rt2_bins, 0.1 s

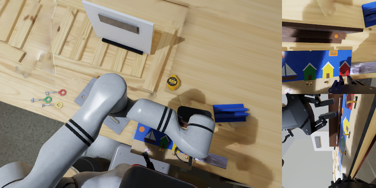R 110 12 27, 74 68 1, 2 0 -100, 5. L 176 -135 71, -14 -21 -97, 7 -98 20, 17. Camera 173 51 794, 21 7 -97, 32 -95 0

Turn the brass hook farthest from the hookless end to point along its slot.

0 128 128 128 128 128 128 255 126 127 127 129 127 125 192
